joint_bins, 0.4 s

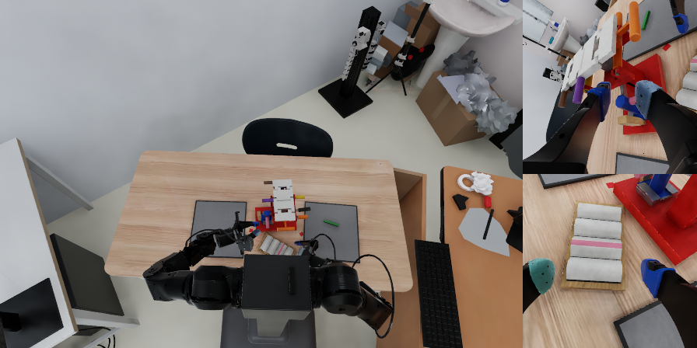R joints -7 40 -38 76 -1 18 24, 180 -74 56, 45 74 -49, 88 -47 11, 79. L joints -16 -53 56 88 15 1 -36, 247 59 164, 39 -88 -27, -68 -8 -73, 23. Camera -111 17 1246, 47 2 -88, 2 -100 -2

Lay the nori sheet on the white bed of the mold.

135 117 126 115 131 135 126 215 128 128 128 128 128 128 128 63
